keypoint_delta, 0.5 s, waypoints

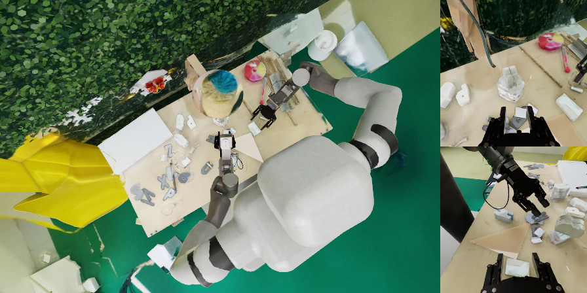R 165 1235 325, -59 57 -58, -70 0 71, 51. L 20 1247 276, -3 50 86, 100 0 4, 36. Camera 1341, 0 98 18, 100 0 0

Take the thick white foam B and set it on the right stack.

R500500500 L500499501506498500497498500
